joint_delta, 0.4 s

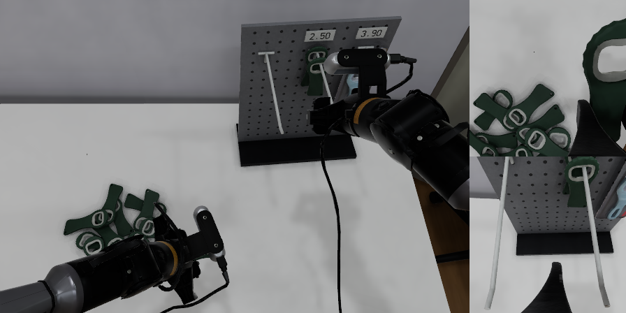R joints 28 88 -79 -22 45 34, 409 -158 349, 68 7 -73, 7 -100 -3, 68. L joints -49 84 -39 21 27 4, 229 98 161, 36 -21 -91, -88 -39 -26, 30. Camera 7 23 844, 53 -1 -84, -1 -100 1

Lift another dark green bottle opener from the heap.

R559461570695577780500 L497487492501497497487
